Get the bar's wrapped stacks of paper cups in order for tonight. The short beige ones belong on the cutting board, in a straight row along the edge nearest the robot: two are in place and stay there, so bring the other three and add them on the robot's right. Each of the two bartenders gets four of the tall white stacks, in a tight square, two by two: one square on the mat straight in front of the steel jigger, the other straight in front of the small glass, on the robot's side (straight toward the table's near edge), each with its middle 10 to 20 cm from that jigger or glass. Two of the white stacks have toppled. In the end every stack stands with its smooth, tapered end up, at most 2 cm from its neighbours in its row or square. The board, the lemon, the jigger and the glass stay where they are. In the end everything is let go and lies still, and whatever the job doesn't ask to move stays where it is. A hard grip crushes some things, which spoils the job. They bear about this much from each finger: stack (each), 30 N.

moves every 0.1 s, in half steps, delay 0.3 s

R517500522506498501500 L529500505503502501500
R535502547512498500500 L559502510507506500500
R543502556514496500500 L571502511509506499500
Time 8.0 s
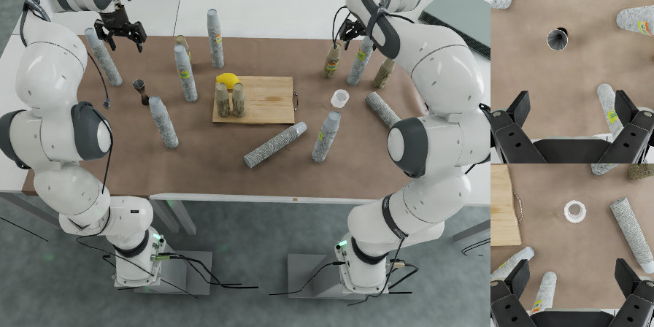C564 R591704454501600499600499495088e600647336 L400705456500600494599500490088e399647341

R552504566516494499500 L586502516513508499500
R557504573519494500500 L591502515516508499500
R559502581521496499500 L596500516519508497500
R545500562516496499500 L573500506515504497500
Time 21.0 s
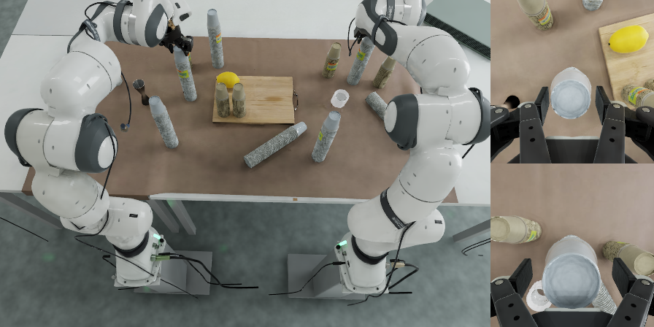C564 R613729489501597525600499498083e604653354 L440719469508597524596500472052e404647337

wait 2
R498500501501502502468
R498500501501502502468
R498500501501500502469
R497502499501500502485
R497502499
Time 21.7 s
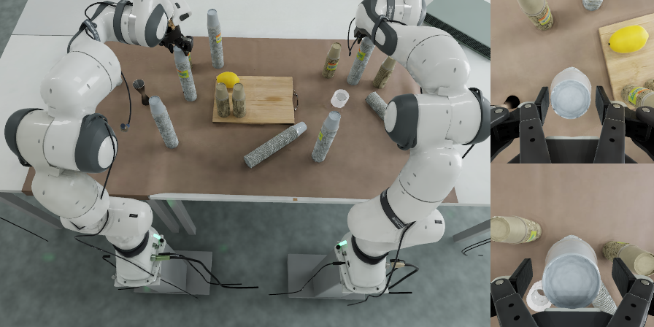C564 R613729489501597526600500497075e604653354 L440719469508597524596500472052e404647337

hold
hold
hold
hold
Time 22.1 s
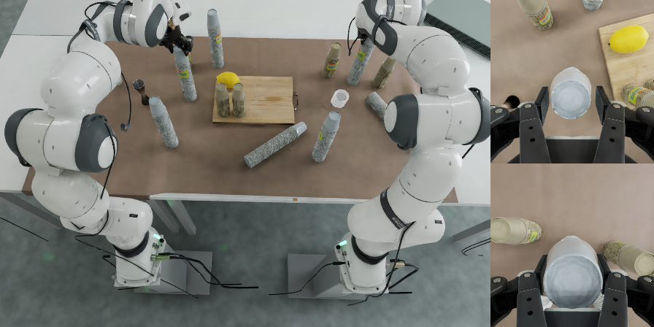C564 R613729490501597526600500497052e604653354 L440719469508597524596500472052e404647337

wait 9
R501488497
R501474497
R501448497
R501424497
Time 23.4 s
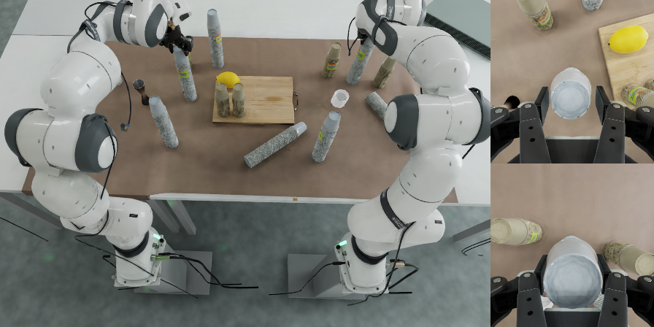C564 R613729490500596526600500497052e604653353 L440719469508597525596500472052e404647337

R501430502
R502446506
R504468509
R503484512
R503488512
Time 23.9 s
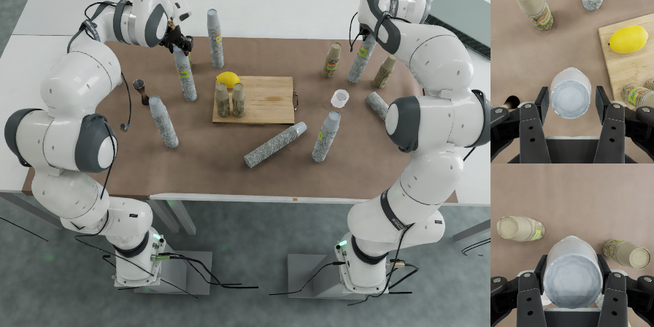C564 R613722488500596527600500497052e604652351 L440719469508597525596500472052e404647337

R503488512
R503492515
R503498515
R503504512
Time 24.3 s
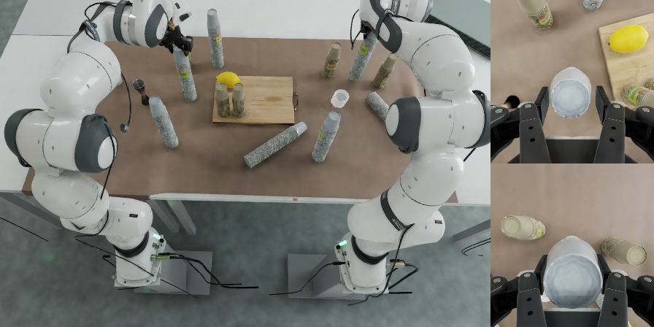C564 R613720488500597526600501497052e604652351 L440719469508597525596500472052e404647337

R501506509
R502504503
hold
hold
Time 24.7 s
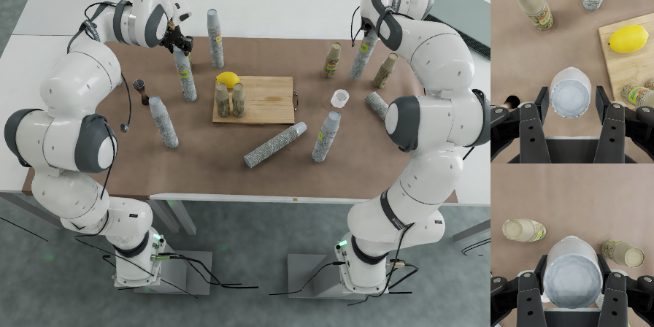C564 R613719489500597526600501497052e604652352 L440719469508597525596500472052e404647337

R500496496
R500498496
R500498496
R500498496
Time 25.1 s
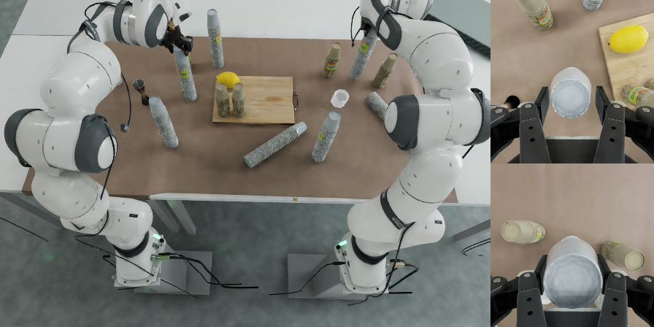C564 R613720490500597526600500497052e604653353 L440719469508597525596500472052e404647337

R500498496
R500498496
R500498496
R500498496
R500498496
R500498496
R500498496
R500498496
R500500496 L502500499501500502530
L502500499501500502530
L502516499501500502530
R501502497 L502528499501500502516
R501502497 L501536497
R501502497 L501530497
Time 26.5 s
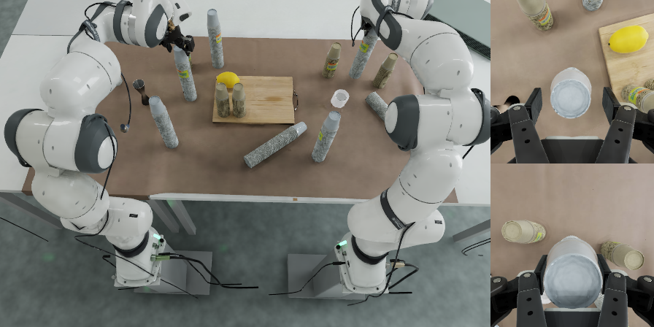C564 R613719490500597526600500497052e604653353 L440720469508597525596500472073e404647337

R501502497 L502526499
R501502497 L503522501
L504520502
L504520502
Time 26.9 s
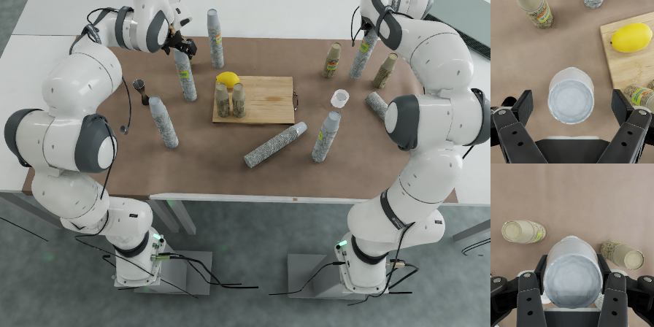C564 R613719490500597526600500497052e604653353 L439724469508597525596500472083e404647337

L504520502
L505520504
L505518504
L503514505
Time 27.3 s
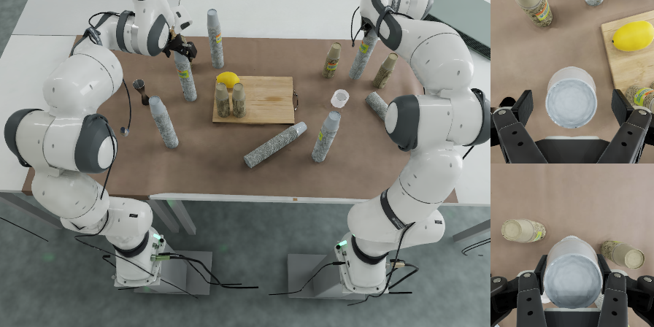C564 R613719489500597526600500497052e604653353 L439727469508596525596500472083e404647337

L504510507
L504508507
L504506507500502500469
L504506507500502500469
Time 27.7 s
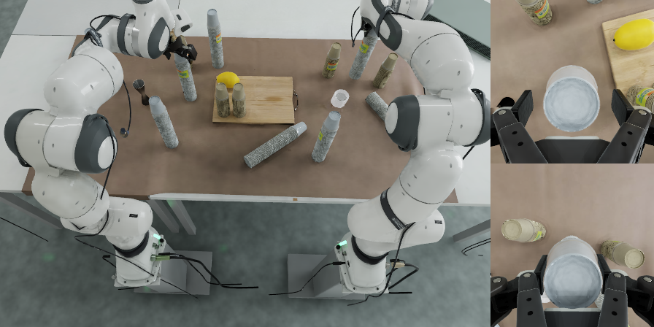C564 R613719489500597526600500497052e604653352 L439729468508596525596500472083e404647337

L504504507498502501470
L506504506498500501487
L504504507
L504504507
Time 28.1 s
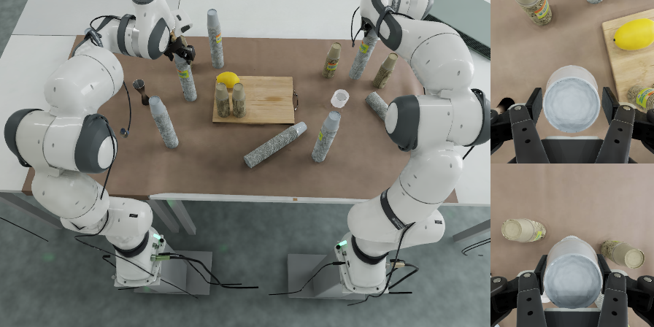C564 R613719489500597526600500497052e604653352 L439729468508596525596500472058e404647337

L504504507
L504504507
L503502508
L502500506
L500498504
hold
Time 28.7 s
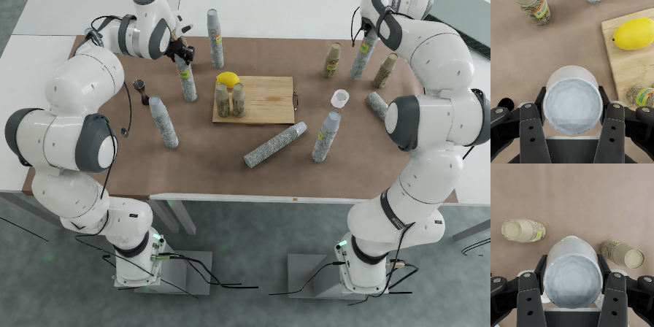C564 R613719489500597526600500497052e604653352 L440729468508597525596500471052e404647338

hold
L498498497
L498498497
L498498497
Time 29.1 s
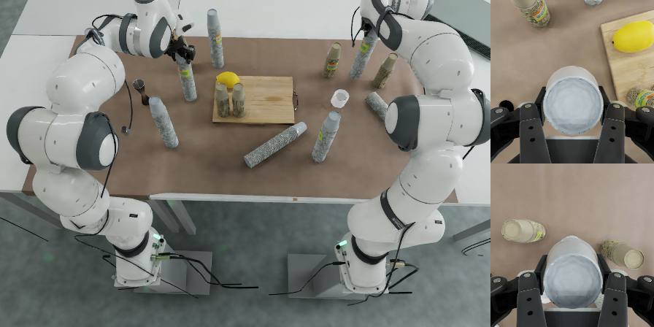C564 R613719489500597526600500497052e604653352 L440729470508596525596500471052e404647339

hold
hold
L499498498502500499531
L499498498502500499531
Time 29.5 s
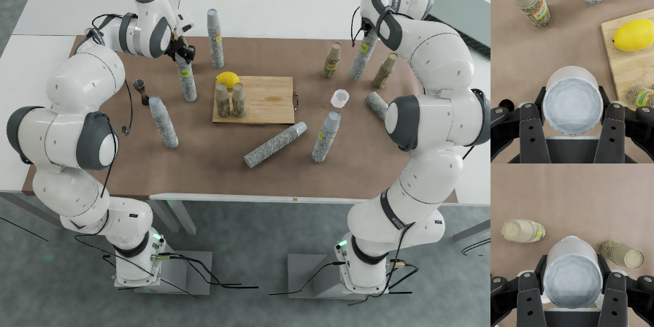C564 R613719489500597526600500497052e604653352 L440730469507597525596500471052e404647339

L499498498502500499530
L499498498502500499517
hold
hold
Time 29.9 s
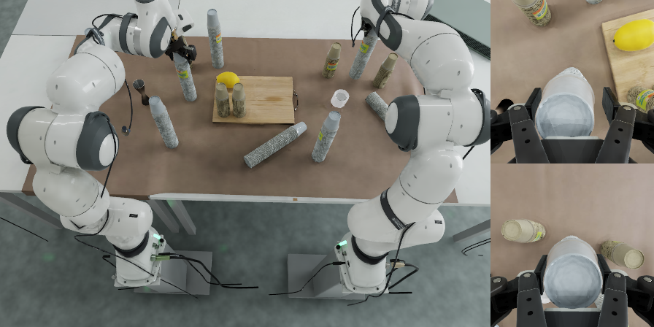C564 R613719489500597526600500497052e604653352 L440730469507597525596500471073e404647339

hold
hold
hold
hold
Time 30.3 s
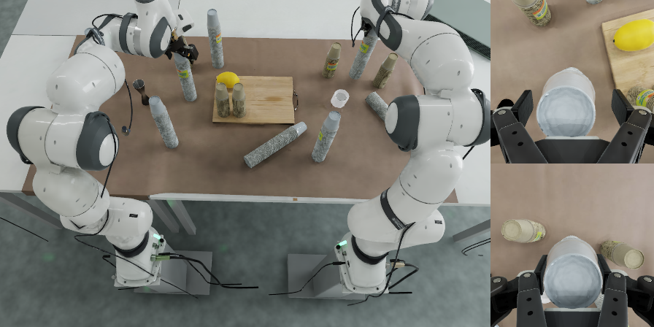C564 R613719489500597526600500497052e604653352 L440730469507597525596500471083e404647339

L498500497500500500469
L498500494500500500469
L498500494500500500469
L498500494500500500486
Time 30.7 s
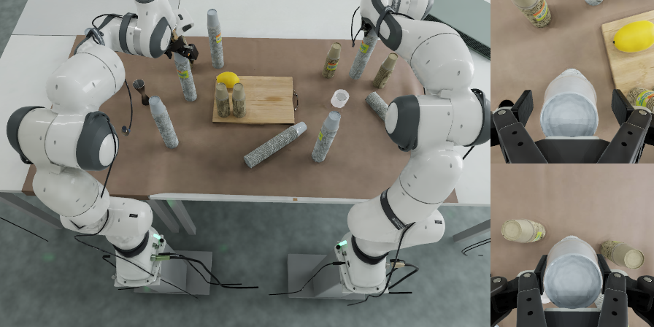C564 R613719489500597526600500497052e604653352 L440729470507597525596500471083e404647339

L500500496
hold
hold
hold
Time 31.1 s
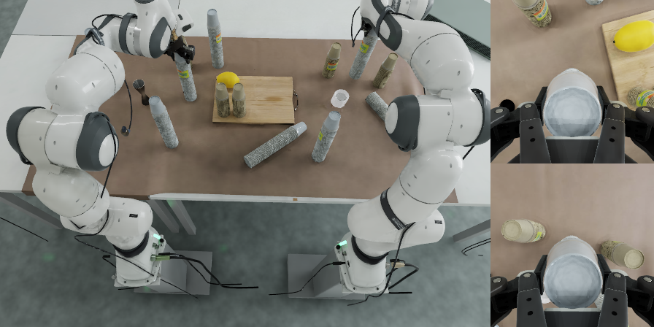C564 R613719489500597526600500497052e604653352 L440729469507597525596500471052e404647338

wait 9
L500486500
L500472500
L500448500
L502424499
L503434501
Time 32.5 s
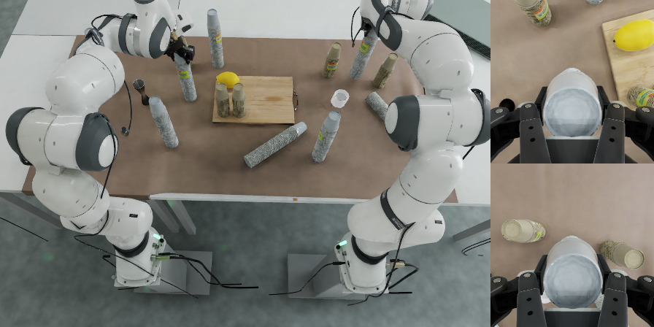C564 R613719489500597526600500497052e604653352 L440729469507596525596500472052e404647338

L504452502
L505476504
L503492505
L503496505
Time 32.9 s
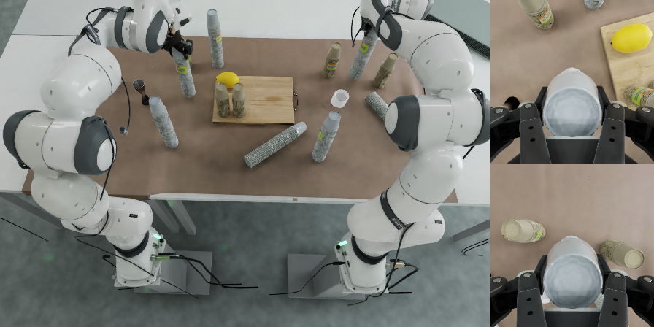C564 R613719489500597526600500497052e604653352 L439721468507596527596501472052e404647336

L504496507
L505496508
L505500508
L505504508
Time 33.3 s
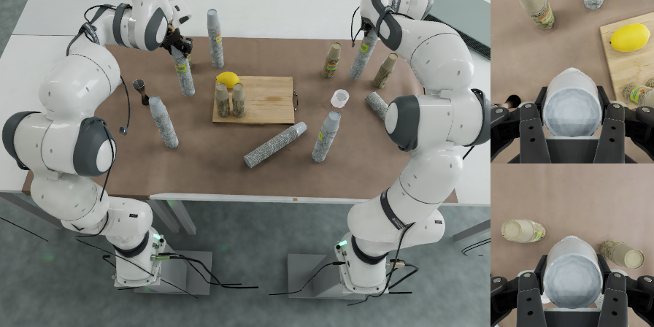C564 R613719489500597526600500497052e604653352 L439720468507596526596501472052e403646335

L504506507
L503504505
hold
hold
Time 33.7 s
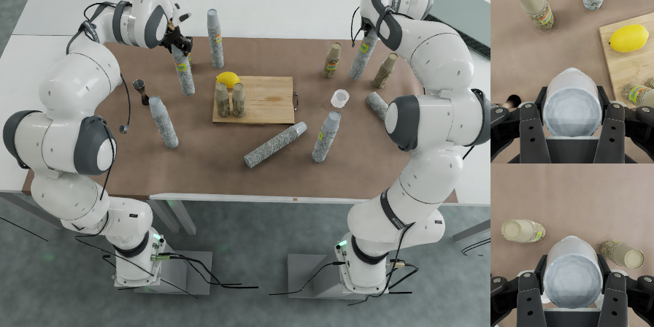C564 R613719489500597526600500497052e604653352 L440719469507596525596500472052e404647336

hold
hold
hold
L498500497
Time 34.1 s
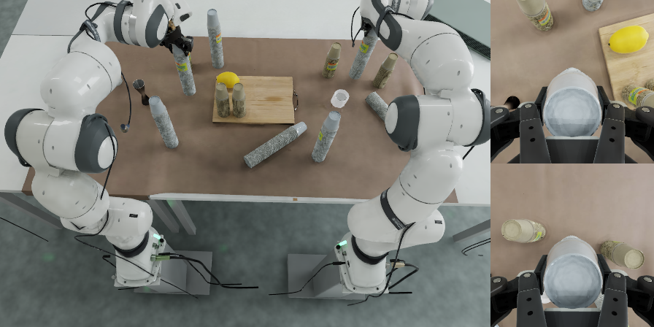C564 R613719489500597526600500497052e604652352 L440720469507597525596500472052e404647337

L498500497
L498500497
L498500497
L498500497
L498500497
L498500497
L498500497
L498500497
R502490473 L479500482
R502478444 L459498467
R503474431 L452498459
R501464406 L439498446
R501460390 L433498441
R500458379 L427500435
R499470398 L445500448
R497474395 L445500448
